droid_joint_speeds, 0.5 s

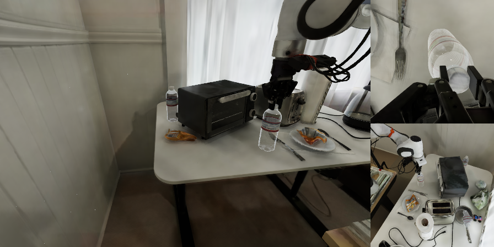R joints -41 -3 73 -138 0 137 25, 409 248 198, -1 -4 -100, -13 99 -4, 28. Camera -81 684 413, 87 -17 -46, -19 -98 0

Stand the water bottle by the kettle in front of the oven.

[0.02, 0.09, -0.02, -0.01, -0.15, 0.04, 0.12, 1.00]
